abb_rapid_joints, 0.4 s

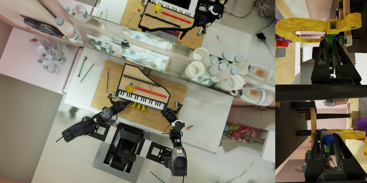R joints 20 100 -51 -52 43 91, 366 -69 239, 44 90 0, 1 -1 -100, 16. L joints -38 91 -35 -58 -3 -87, 331 73 235, 75 -66 2, -1 1 100, 8. Camera 329 46 1296, 6 2 -100, 36 -93 0
T_ROB_R: MoveAbsJ [19.9,99.5,-50.6,-51.7,43.1,91.1], vmax, fine, tool0;
T_ROB_R: g_MoveTo 15.8;
T_ROB_L: MoveAbsJ [-38.0,90.7,-35.4,-57.8,-3.2,-86.9], vmax, fine, tool0;
T_ROB_L: g_MoveTo 7.8;

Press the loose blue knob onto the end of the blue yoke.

T_ROB_R: MoveAbsJ [19.9,99.7,-50.6,-51.7,43.1,91.1], vmax, fine, tool0;
T_ROB_R: g_MoveTo 30.8;
T_ROB_L: MoveAbsJ [-38.0,90.7,-35.3,-57.8,-3.2,-86.9], vmax, fine, tool0;
T_ROB_L: g_MoveTo 22.8;
